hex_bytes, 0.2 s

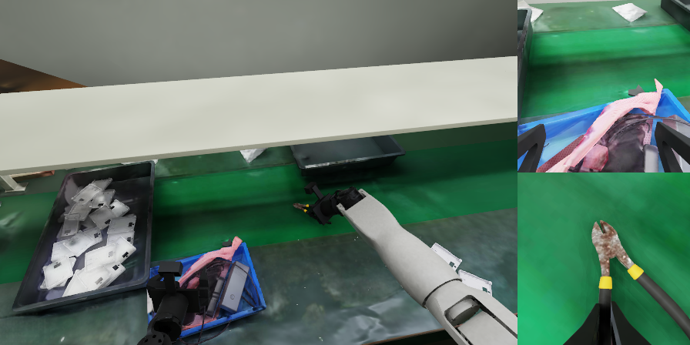R 196 779 577, -41 82 39, 70 0 72, 9. L -184 628 284, 1 38 92, 100 0 -1, 89. Base. Camera 808, 0 70 71, 100 0 0

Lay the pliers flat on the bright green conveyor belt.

7DE7FC83280A8037FEFFF800800800800800800028800800800
